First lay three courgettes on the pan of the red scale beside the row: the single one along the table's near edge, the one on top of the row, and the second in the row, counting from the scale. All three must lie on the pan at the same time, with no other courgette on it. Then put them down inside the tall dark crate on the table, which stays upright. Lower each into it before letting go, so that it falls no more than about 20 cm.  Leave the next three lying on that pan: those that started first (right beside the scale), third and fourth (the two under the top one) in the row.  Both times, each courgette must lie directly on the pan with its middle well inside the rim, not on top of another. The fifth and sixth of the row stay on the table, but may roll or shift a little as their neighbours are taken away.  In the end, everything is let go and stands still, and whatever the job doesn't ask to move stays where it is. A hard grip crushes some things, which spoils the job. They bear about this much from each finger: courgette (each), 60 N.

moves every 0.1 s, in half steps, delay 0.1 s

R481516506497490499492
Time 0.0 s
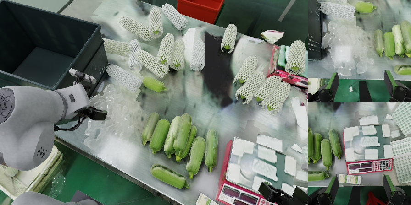C562 R589658263523587543590497458088e511616134 L443659330522588543592496461088e397615186

R464534511493482499492
R433560522488464497492
R411576530482450495500
R391592536480438494500
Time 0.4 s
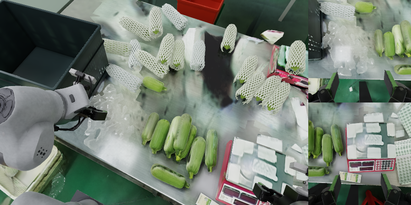C562 R584664264520589541594495466079e514615133 L443659330522588543592496461088e397615186

R383598542479430492500
R382604545477428492500
R383606546476426491500
R383608546474426491500
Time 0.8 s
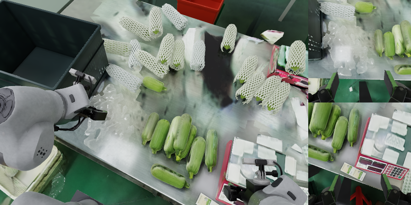C562 R567678269510593536599489500079e524613132 L443659330522588543592496461088e397615186

R385608547474426491500
R385610547473426492500
R384610548473426492500
R384612548473428492500
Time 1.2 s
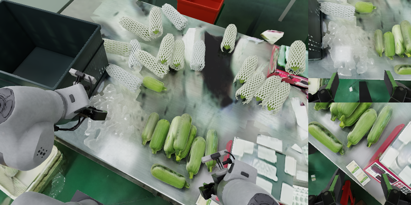C562 R549694274502596527592487538079e536604141 L443659330522588543592496461088e397615186

R383612551470428491500
R383610553470428491500
R385612556470426491500
R391614556471430493500
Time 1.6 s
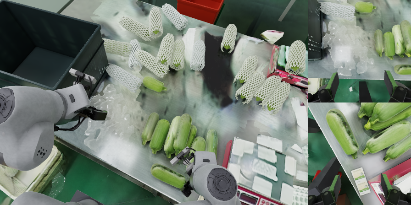C562 R532710278499599515571490570079e542594163 L443659330522588543592496461088e397615186

R397616553472432495500
R418608547479452496500
R435596541486468497500
R455574532491484500500
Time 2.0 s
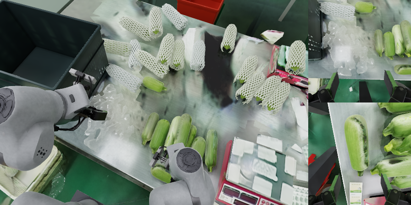C562 R519726283500600502546498589079e539589189 L443659330522588543592496461088e397615186

R468552522496492502500
R479528518
R486510513
R487500510
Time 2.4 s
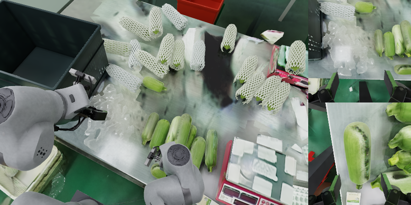C562 R516735286501600500542500591079e535590202 L443659330522588543592496461088e397615186

R488496507
R488496507
R488498507
R490498507
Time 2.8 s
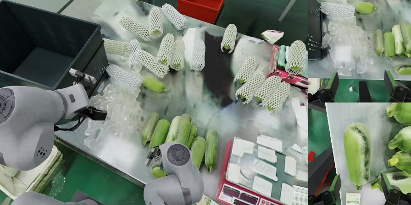C562 R515735286501600500542500591079e535590202 L443659330522588543592496461088e397615186

R493500505
R496502502
hold
hold
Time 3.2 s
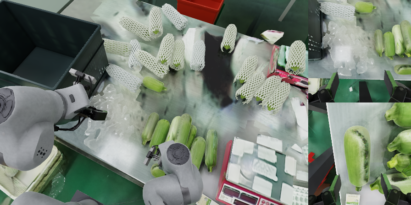C562 R514734287500600500541500591079e534590203 L443659330522588543592496461088e397615186

hold
R493524499
R486544497
R483570496
R486590493
R493590494
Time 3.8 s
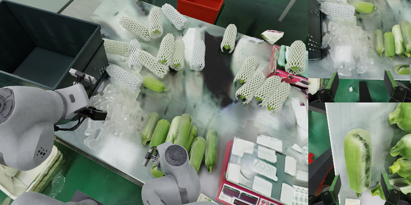C562 R512739287500600501540499592079e533592208 L443659330522588543592496461088e397615186

R498582494
R498560496
R498540501
R497526503
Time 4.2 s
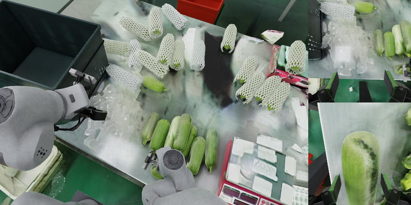C562 R512752286500600500540500592079e529595219 L443659330522588543592496461088e397615186

R497520503
R496512502
R498506501
hold
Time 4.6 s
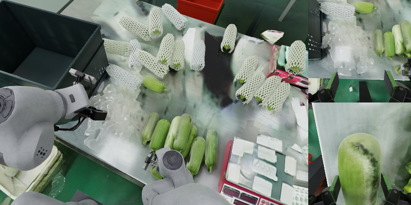C562 R512755286500600500540500592079e528597223 L443659330522588543592496461088e397615186

hold
R497496499500504500460
R499496498500504500460
R499496498500504500460
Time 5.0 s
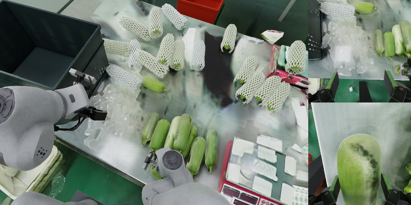C562 R512755286500600500540500592074e528597223 L443659330522588543592496461088e397615186

R501496497500504500460
R502472499500504500460
R504446498500502500460
R518406501500514500490
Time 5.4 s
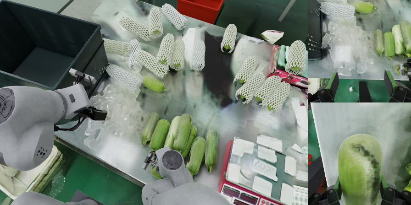C562 R511755286500600500540500591069e528597222 L443659330522588543592496461088e397615186

R530366504500524500490
R563342510503544501490
R592332512504560500490
R623348512504570500490
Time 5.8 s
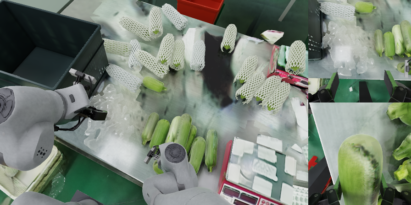C562 R515744288500600498552502585069e532594214 L443659330522588543592496461088e397615186

R640370511504574500490
R649398512504576498490
R652416515504576498490
R656430518501576497490
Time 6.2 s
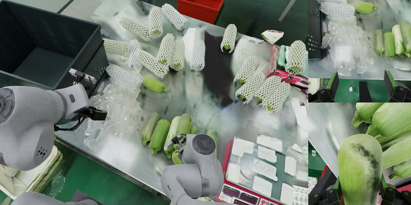C562 R534728292499600499580502559069e538590200 L443659330522588543592496461088e397615186

R657434521500576496490
R660436522500576496490
R661436524500576496490
R662442526499574494490
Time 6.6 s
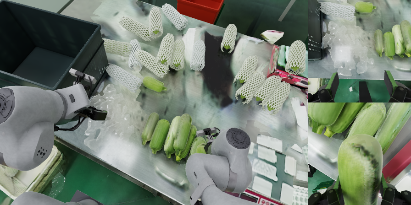C562 R556722295498600500597502523069e541590199 L443659330522588543592496461088e397615186

R662446528498574494490
R661456529496574495490
R657464530496572495490
R638480527497556497490
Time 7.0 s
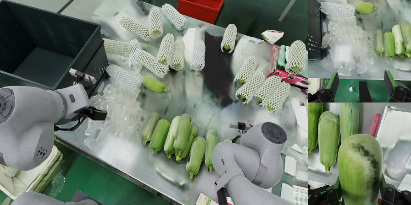C562 R579716298499600501599502485069e544590201 L443659330522588543592496461088e397615186

R618492525497542497490
R582500519496524500490
R558502514496514500490
R535494511498508501490
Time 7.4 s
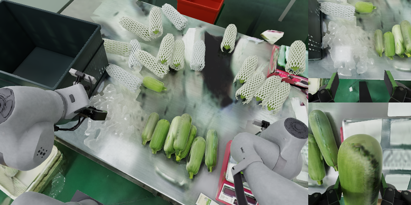C562 R595717301500600501594500465069e547592208 L443659330522588543592496461088e397615186

R520486506
R514480503
R513476501
R513476499
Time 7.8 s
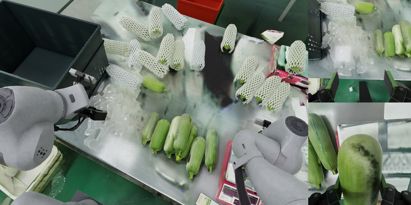C562 R597718302500600500593500464069e548593212 L443659330522588543592496461088e397615186

R513476499
R512478497
R507482497
R502488495
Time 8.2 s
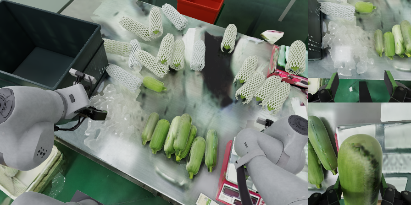C562 R598717303500600500593500463069e548593212 L443659330522588543592496461088e397615186

R498492494
R495494493
R496496495
R496496495
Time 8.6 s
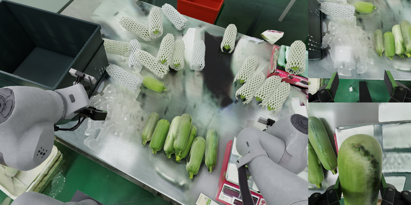C562 R599716303500600500593500462069e548593211 L443659330522588543592496461088e397615186

R496498495
R496500495
R496502495
R496504495
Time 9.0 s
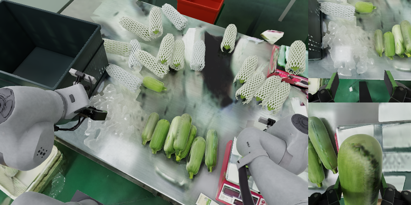C562 R599715303499600500593500462069e548593211 L443659330522588543592496461088e397615186

R498502496
hold
hold
hold
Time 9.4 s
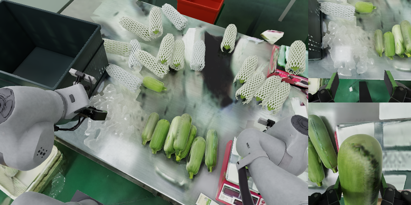C562 R598715302499600500593501462069e548593210 L443659330522588543592496461088e397615186

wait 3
R498524501
R493548499
R493558499
R496562500
R502556506
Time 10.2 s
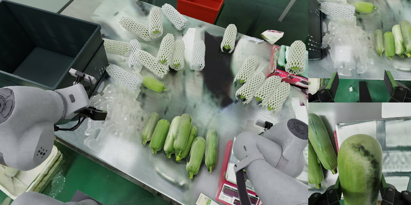C562 R597719301500600501593500463069e548593211 L443659330522588543592496461088e397615186

R507550510
R507538512
R506530513
R506522513498500501514
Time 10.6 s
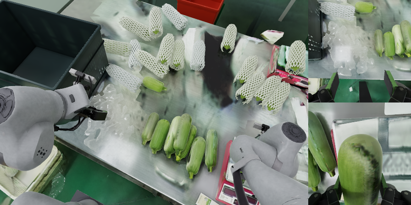C562 R597723300501600500593500463069e548593213 L443659330522588543592496461088e397615186

R506518513498500501510
R506518513498500501510
R506516513498500501508
R504494509
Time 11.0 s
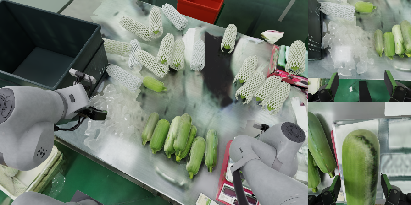C562 R597723301501600501593499463079e548594213 L443659330522588543592496461088e397615186

R501468508
R486432513497498503505
R468400516497498503505
R421402534496496502505
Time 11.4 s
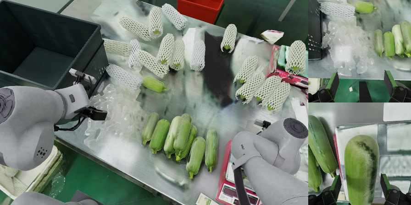C562 R597719304501600501593500464081e548593212 L443659330522588543592496461088e397615186

R380414550
R351452563496498500500
R342484568495498498500
R347512569495498498500
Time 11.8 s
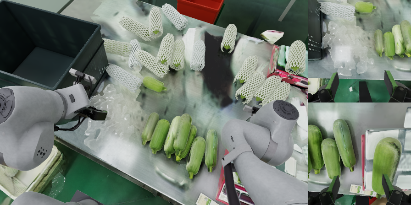C562 R580707313499600502595502468084e545592209 L443659330522588543592496461088e397615186

R353526572494498496500
R360538578492500497500
R361544586494500496500
R373552585495500498500
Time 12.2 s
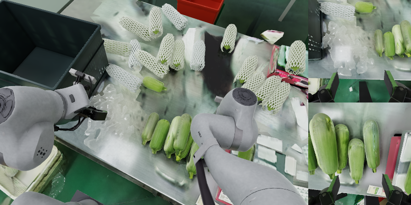C562 R555708324499600502596502471084e540593214 L443659330522588543592496461088e397615186

R383556583
R412562569
R433564557497504497500
R461556541497506497500
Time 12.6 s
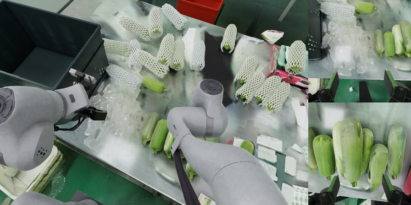C562 R537715334499600501597501474084e537598225 L443659330522588543592496461088e397615186

R478548529497506497500
R493530518498506496500
R498518512499506498500
R501510506499506498500
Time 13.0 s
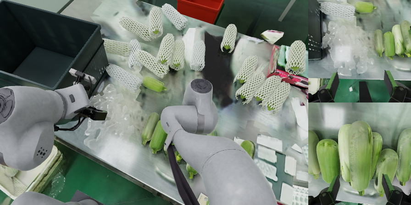C562 R532721338499600500597501474084e536601231 L443659330522588543592496461088e397615186

R500506504499506498500
R502508504499506498500
R501508502499506498500
R501508502
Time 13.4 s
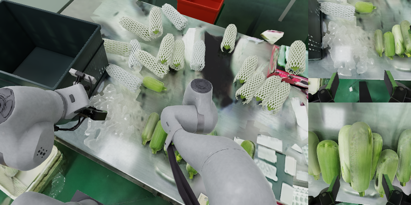C562 R532721338499600500596501474084e536601231 L443659330522588543592496461088e397615186

R501508502
R501506502
R502504504
hold
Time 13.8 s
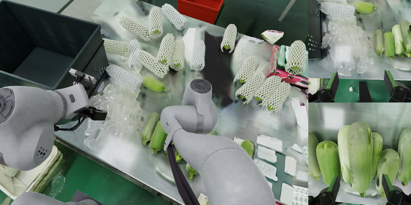C562 R532722338499600500596501472084e535602232 L443659330522588543592496461088e397615186

hold
hold
hold
hold
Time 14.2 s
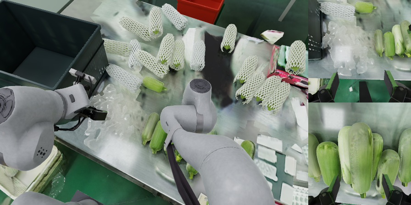C562 R532722339499600500596501472084e535602232 L443659330522588543592496461088e397615186

hold
hold
R500520496
R500544491
R500572489499502498500
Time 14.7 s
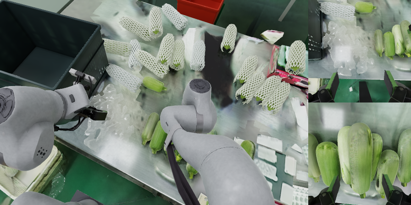C562 R532722339500600500596500472084e535602233 L443659330522588543592496461088e397615186

R498594486
R498592486
R500582489
R500558491
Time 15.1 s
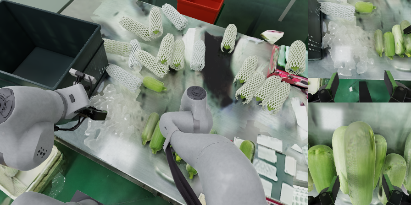C562 R532734338501600500596499471084e535605237 L443659330522588543592496461088e397615186

R501538493
R501526493
R501522493
R501514493
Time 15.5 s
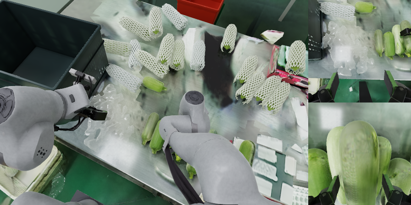C562 R532741338501600499596499471084e535608241 L443659330522588543592496461088e397615186

R500510491
R500506491
R500502491
R500500491501502502460
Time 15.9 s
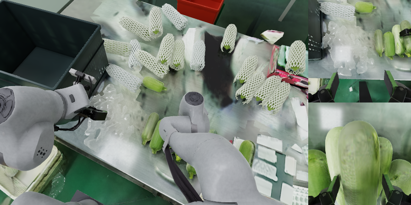C562 R532743338501600499596499471084e534609242 L443659330522588543592496461088e397615186

R500500491501502502460
R500500491501502502460
R500500491501500502460
R500500491499500503460
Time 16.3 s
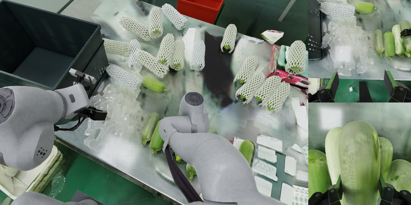C562 R532743338501600500596499471066e534609242 L443659330522588543592496461088e397615186

R500500491499500503460
R508476488499500503460
R517452484
R544422470
